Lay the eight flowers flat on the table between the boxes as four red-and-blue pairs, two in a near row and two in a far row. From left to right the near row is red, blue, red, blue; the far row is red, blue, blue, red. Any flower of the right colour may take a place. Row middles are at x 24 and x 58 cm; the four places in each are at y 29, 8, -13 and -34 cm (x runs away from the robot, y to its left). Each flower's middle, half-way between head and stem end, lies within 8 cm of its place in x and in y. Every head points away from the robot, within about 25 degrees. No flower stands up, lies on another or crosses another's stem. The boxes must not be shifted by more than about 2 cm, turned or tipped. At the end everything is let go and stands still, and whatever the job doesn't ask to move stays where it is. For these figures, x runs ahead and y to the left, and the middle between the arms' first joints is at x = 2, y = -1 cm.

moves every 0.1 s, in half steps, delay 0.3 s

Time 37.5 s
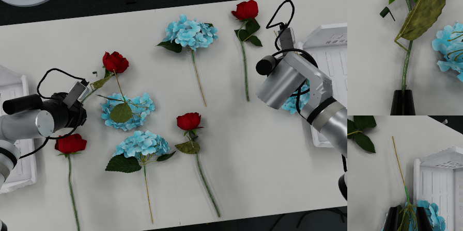C580 R583709324539582542587453511027e586628247 L418732299522590538580506440004e403632226

L493496507500482500497
L488492517500468500497
L484490522500456500497
L483490526502450502497
L481492526502444502497
L483500524502438500497
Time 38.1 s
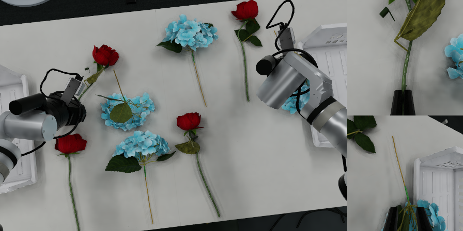C580 R583709324539582542587453511027e586628247 L415731301514590541591505458004e403631227

L487502527502438498497
L490512519500454498497
L493518513500466500497
L499520508500482500497
L506518505
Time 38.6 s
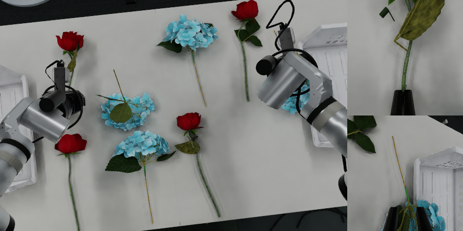C580 R583709324539582542587453511027e586628247 L409731307491590543599507508004e408633230

L504510502
L504502502
L504500502
L504500502
hold
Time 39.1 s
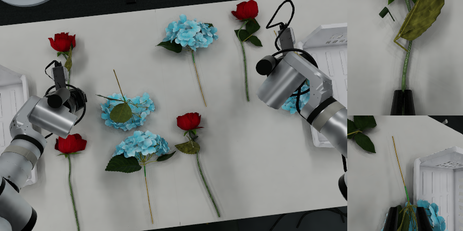C580 R583709324539582542587453511027e586628247 L409735308486590542598507518004e416635233

hold
hold
hold
hold
R510516503 L500498500502500500525
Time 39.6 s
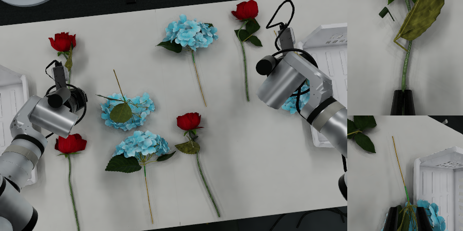C580 R583709324539582542587453511027e585628247 L409735308486590542598507519004e415635233

R519532506 L500498500502500500525
R531556509 L499482494500500500517
R537570516 L501464488
R529558511 L510432485494486499500
R515540508 L516412480488472497500
R501520506500502500473 L527418491483456492500
R498506500500502500473 L532438497477442490500
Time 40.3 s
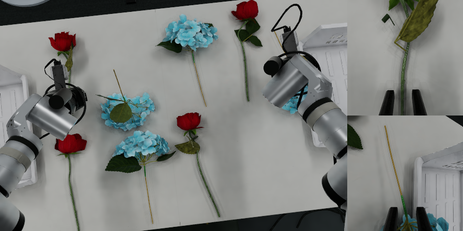C580 R591720326539582542587452511027e579632248 L410730306485590540597507521027e410633231

R494500501500500500487 L542452504477440488500
L542460506480438484500
L538464506482436482505
L538464504484436480505
R492488499 L538464504486436476500
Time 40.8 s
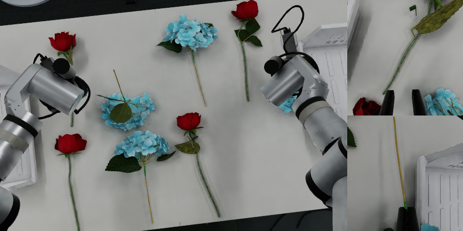C580 R592724327540582542587452510002e573633250 L417714302481597512578507562027e411627237

R482476498 L536464504487436474500
R478454498 L534464503491436475500
R478438496 L536464502493436473500
R486444501 L532466501497438474500
R492458499 L526470499499436474500
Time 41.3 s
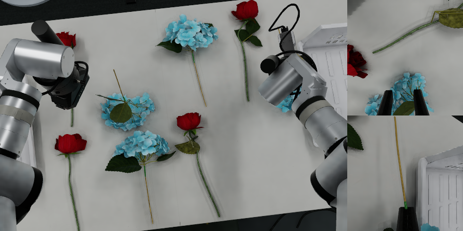C580 R589720327540582541587452510001e576632249 L427706302503600491531507595031e420622245

R498480498 L524470496503438472505
R500494500 L523472494507438475505
L525474495511438475500e450554416
L527474493513438475500e463556412
R504500498 L527474493516436478500
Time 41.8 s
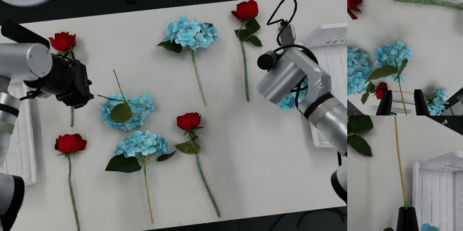C580 R585710327540582542587452511001e583629249 L438696303533594501474508596034e411626238

L527474493518438480500
L527472493522438482500
L531472491524438484500
L535472490526440487505
L535470492528438487505
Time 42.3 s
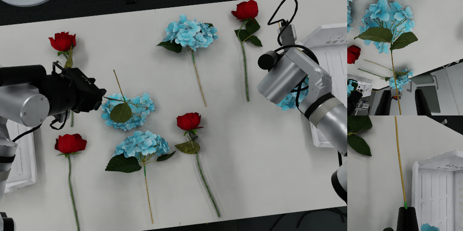C580 R585710327540582542587452510001e583628248 L445688304541583538425506566035e404639217

L535470494527444491500e606564430
L533474493523450492500e614550443
L529478493517460494500
L529484491513472495500
L517490494508486497500e525506489
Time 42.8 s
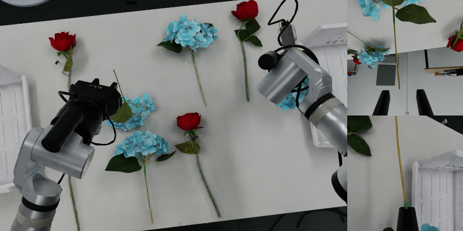C580 R585710327540582542587452510001e583628248 L452680304516566574402503518040e419653198

L511496495e496500498
hold
L502496500
L500496500
L500496500
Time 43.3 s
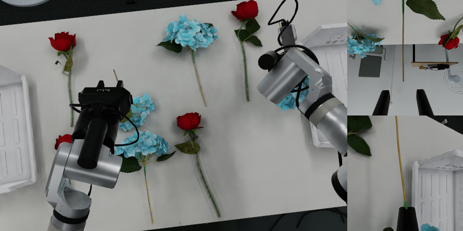C580 R585710327540582542587452510001e583628248 L455678303504560580400505502040e431657193

L502496500
hold
hold
hold
hold
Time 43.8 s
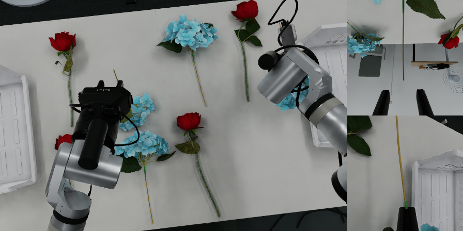C580 R585710327540582542587452510001e583628248 L455678303504559580400505502040e431657193

R500482500
R500462498500502500499
R499436488501522506499
R497422474501542510499
R493436467503554512499
R488456465505560513500
R486476458505564513500
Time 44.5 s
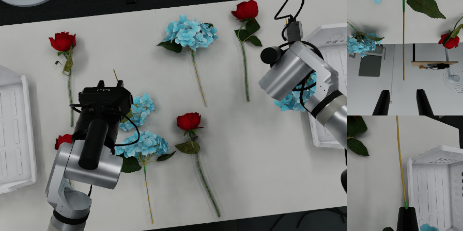C580 R585702323542583536589455499001e586626249 L456678303504559581400505502040e431657193

R482486460507564515500
R482494458509562513500
R484500456511564511500
R485504452511564511500
R487502452511564509500
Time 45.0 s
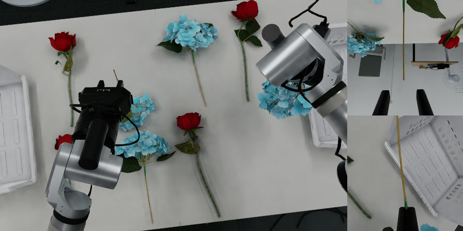C580 R584693313547587513577466446001e585625250 L456678303504559581400505502040e431657193

R487502452511564507500
R487504452512562505500e511502491
R487504452514562503500e515500489
R495498455514562499500
R493500453512564497500
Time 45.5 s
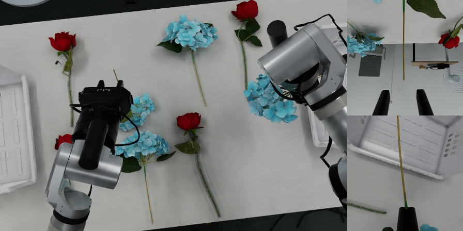C580 R580692300543590495532480407001e585629247 L456678303504559581400505502040e431657193

R493502453512564497500
R496498457513562493500
R495498453511562491500e526476499
R497498453509562489500
R496496459509562489500
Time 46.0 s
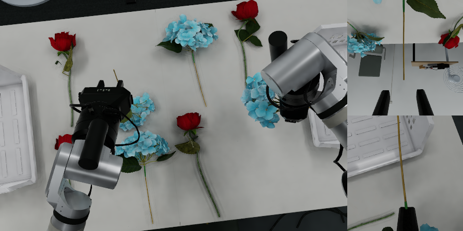C580 R577693288536592483471494405001e589627245 L456678303504559581400505502040e431657193

R493502455507562489500
R493504453505562486500
R493510451503564486500
R493516453501564486500
R493538451499564486500
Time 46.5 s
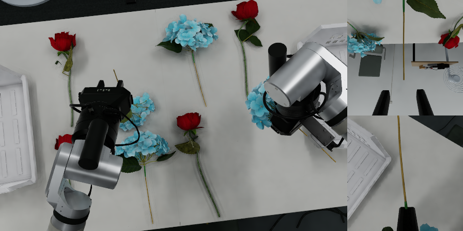C580 R575692276531590470421507439001e594624243 L456678303504559581400505502040e431657193

R491558453497564488500e497516488
R492596465497540494500e482522496
R500620484498514496500
R497614494
R492600497
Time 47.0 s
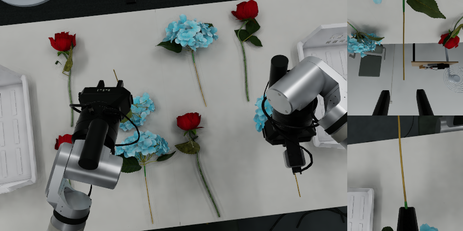C580 R573702265520588456402518492001e594627240 L456678303504559581400505502040e431657193

R492570499
R492546499
R494522503
R496506502
hold
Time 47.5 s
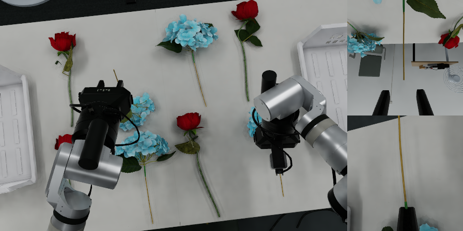C580 R573726263519587454402519496000e584635241 L456678303504559581400505502040e431657193

hold
hold
R500500502500500500528 L499516508500500500495
R500500502500500500528 L500534516500498500495
R495480506500500500518 L501558526498498502488
R491462509 L504572535500500500490e489494533
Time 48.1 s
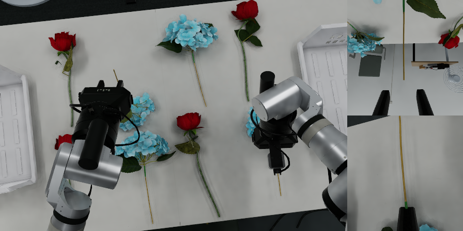C580 R573728263519587454402519496005e582636241 L456678304504559581400505502039e431657194

R495424526504494500500 L503558528500500500494e481492532
R502396536508490503500 L498542520
R537388550519472510516 L501518512500500502473
R569392555529456513516e602402484 L502508502500500500474
R583400551529454513520e601390472 L504502500500500498487e479494510
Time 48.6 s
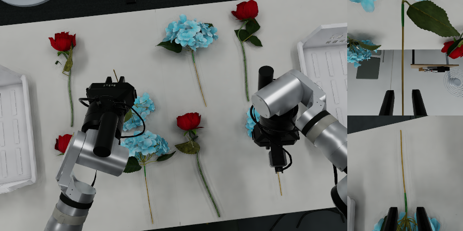C580 R571717265520587456402519493027e587631241 L456691310503559581400505501027e429656198

R586404547525454515513 Le472492513
R567428535519468512512
R550450521511482507506
R525476507504492502500 L498488500
R512490501 L496474500
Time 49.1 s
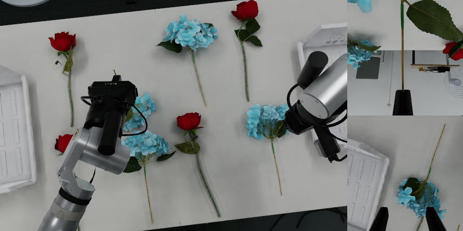C580 R584692279517597484409509459055e607611237 L456693311503559581400505501000e427655201

L498450502e474490515
L498434504e472488519
R504500500 L504440504
R504500500 L504456502
L500478500
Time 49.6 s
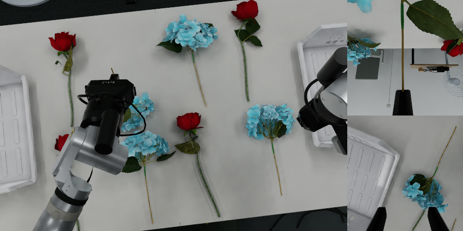C580 R588688281516598488412509454059e611605234 L456687311503560580400505500000e425654202

L498490502
L498496502
L498496502
L498496502
L498496502
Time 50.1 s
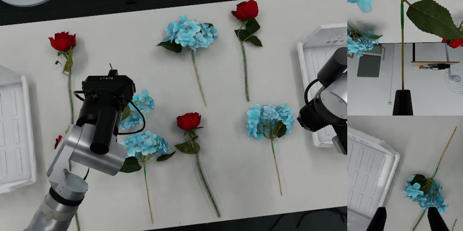C580 R588688281516598488411509454059e611605234 L456680311504559580400505501000e423653204

hold
hold
hold
hold
hold
hold
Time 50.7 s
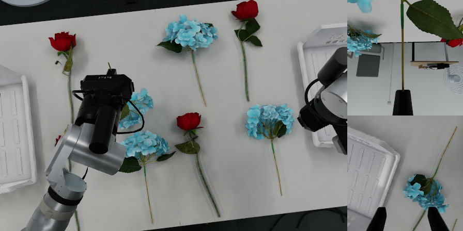C580 R589688281516598488411509454059e611605234 L456679311503559581400505500000e422653205

hold
L500480500
L500460500
L500422502496510502500
L496396504492520501500
L493416507486540503500
L493458505475556505500e442446558
L485494505473558511500e454446556
L489508507475558511500
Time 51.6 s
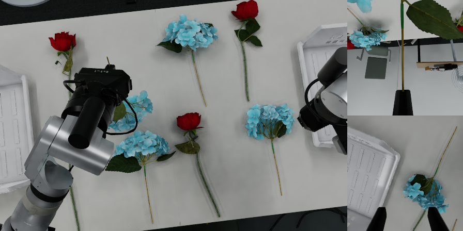C580 R589688281516598488411509454059e611605234 L458665309514565575401506514000e417648212

L487524505476558518500
L489528505478560520500
L496536500477562524500
L496536502479560526500
L500538500483560526500
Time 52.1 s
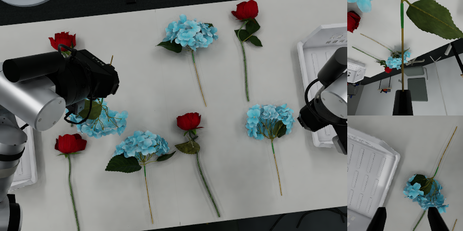C580 R589688281516598488411509454059e611605234 L458667308539583540424505565000e407634227

L504538500487562529500
L504538498491562531500
L504538500495562532500
L502540498499562532500
L502538498501562532500
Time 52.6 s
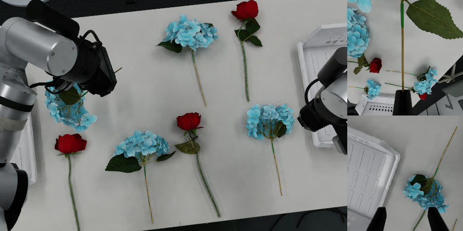C580 R589688281516598488411509454059e611605234 L456678307528596505472504596000e416623243

L502540498505562531500
L502540498509564531500
L502542498513564529500
L504542498515564526500
L503546494518564524500
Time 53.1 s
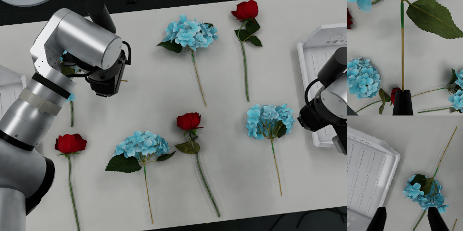C580 R589688281516598488411509454059e611605234 L456688307499600498529502596000e428619250

L499550494520564524500
L497552494524564521500
L499556492524564517500
L497570492525564515500
L497580492527564511500
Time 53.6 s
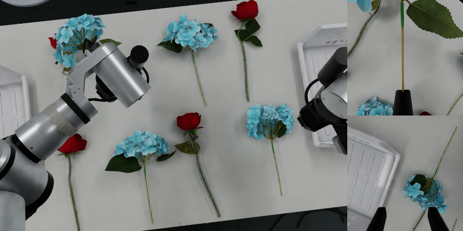C580 R589688281516598488411509454059e611605234 L457698308481595524578500563000e426624246

L495606487517544506500
L493630487510524505500
L497614490502510502500
L503590486
L503554494
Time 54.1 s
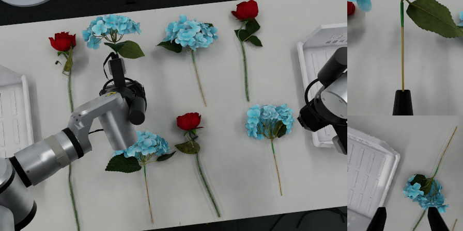C580 R589688281516598488411509454059e611605234 L457718309491585552598499517000e420632238

L503536492
L500516496
L500508496
L500504498
L500504498
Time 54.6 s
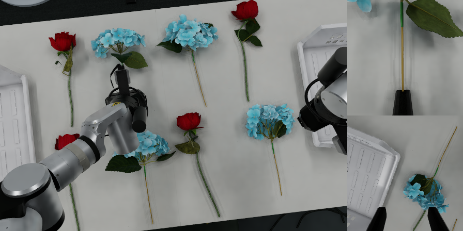C580 R589688281516598488411509454059e611605234 L457734308492585552599499515000e431639235

L500502498
L502502496
L500502496
L500502498
hold
hold
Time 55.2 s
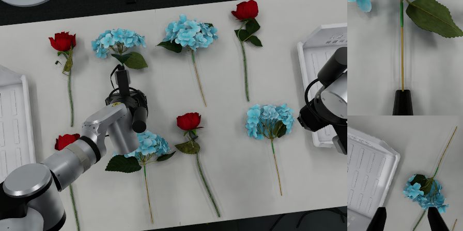C580 R589688281516598488411509454059e611605234 L457735308492585552599500515000e431639235

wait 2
R500500500500500500532 L500500500500500500528
R500500500500500500532 L500500500500500500528
R500500500500500500519 L501482494500500500519
L501462488
L488430477496502502508
